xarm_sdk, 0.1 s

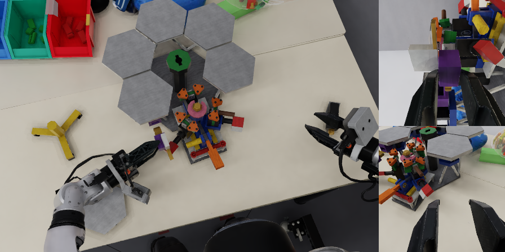R 266 -227 206, 74 58 -35, 59 -80 -6, 30. L 311 94 124, 40 -92 0, 2 1 -100, 20. Camera 83 70 929, 30 -7 -95, -22 -98 0
right.set_servo_cartesian([265.9, -227.1, 206.3, -170.0, -69.2, 27.2])
right.set_gripper_position(311)
left.set_servo_cartesian([310.7, 93.7, 124.3, -90.2, 1.1, -156.7])
left.set_gripper_position(205)

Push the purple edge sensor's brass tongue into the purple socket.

right.set_servo_cartesian([265.8, -227.1, 206.3, -170.0, -69.3, 27.2])
right.set_gripper_position(306)
left.set_servo_cartesian([313.5, 93.6, 133.8, -88.4, 1.3, -156.6])
left.set_gripper_position(0)
